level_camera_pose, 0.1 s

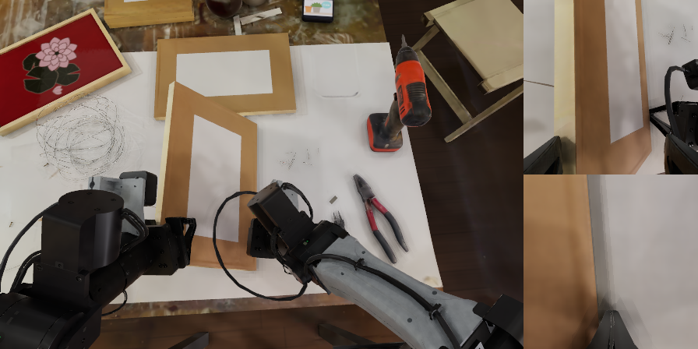R -3 688 114, -38 90 20, 92 39 -4, 0. L -139 511 101, 26 80 54, 96 -29 -2, 66. Camera 702, 0 94 34, 100 0 0
R499672278462590520592539496000 L465628275526580554596471498066

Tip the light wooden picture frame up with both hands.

R497671276452586515587549500000 L480625272535578551592461497065
